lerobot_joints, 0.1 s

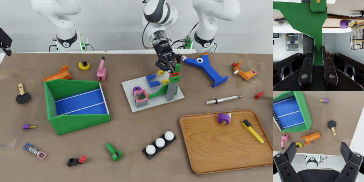R joints -3 0 -6 -85 1 79 -10, 517 -481 380, -11 4 -99, 4 -100 -5, 88. L joints -40 -8 -28 -152 87 111 36, 404 164 142, 91 33 -26, -33 94 2, 19. Camera 1030 -45 896, -58 3 -82, 2 100 2
{"right_j1.pos": -3.2, "right_j2.pos": 0.4, "right_j3.pos": -6.2, "right_j4.pos": -84.9, "right_j5.pos": 1.4, "right_j6.pos": 79.4, "right_j7.pos": -9.6, "right_grip.pos": 100, "left_j1.pos": -39.9, "left_j2.pos": -7.9, "left_j3.pos": -28.0, "left_j4.pos": -152.1, "left_j5.pos": 86.8, "left_j6.pos": 110.8, "left_j7.pos": 35.8, "left_grip.pos": 21}

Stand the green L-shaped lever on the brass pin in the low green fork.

{"right_j1.pos": -3.2, "right_j2.pos": 0.4, "right_j3.pos": -6.2, "right_j4.pos": -84.9, "right_j5.pos": 1.4, "right_j6.pos": 79.4, "right_j7.pos": -9.6, "right_grip.pos": 100, "left_j1.pos": -39.3, "left_j2.pos": -5.2, "left_j3.pos": -27.7, "left_j4.pos": -152.2, "left_j5.pos": 90.6, "left_j6.pos": 110.9, "left_j7.pos": 32.6, "left_grip.pos": 0}
